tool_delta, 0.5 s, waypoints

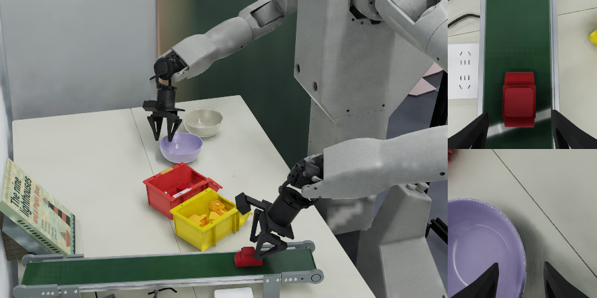R -184 1001 1727, -6 85 -53, -92 16 37, 41. L 74 946 1143, -50 86 -3, -7 0 100, 57. Camera 1054, 0 52 86, 100 0 0

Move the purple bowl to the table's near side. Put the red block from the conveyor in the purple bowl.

R502503512499500500501 L506499514500502499501
